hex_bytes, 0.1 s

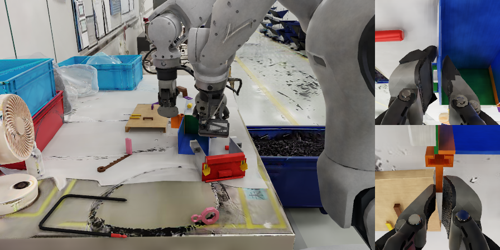R -54 336 905, 3 100 3, -14 3 -99, 6. L 59 346 802, 3 96 28, -99 0 12, 3. Camera 400, 0 38 93, 100 0 0

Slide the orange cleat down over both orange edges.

7FF80081D800800800FFF800800800800800800FFF
